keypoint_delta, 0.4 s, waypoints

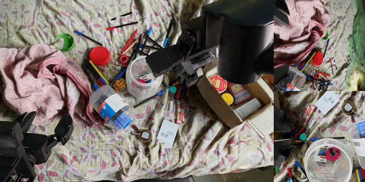R 141 578 247, -1 100 0, -45 -1 90, 16. L -249 582 137, 4 57 82, 100 1 -5, 82. Camera 753, 0 95 32, 100 0 0

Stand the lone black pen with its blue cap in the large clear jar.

R508660526423483457421484466
